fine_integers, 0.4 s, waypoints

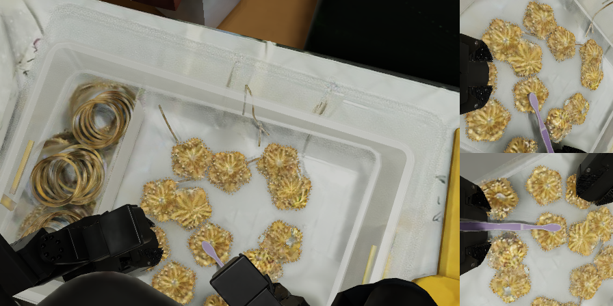R 162 -32 37, 19 27 -94, 83 -56 0, 13. L 210 139 28, 30 -41 -86, -81 -59 -1, 0. Camera 162 5 977, 21 6 -98, 26 -96 0
16171,-3170,3667,-26142,-13818,-4426,1328,21033,13867,2770,25164,-12889,6924,0

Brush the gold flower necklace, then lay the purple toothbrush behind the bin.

18689,1255,3667,-26746,-12982,-4215,0,20559,14007,2349,25227,-12820,6744,0
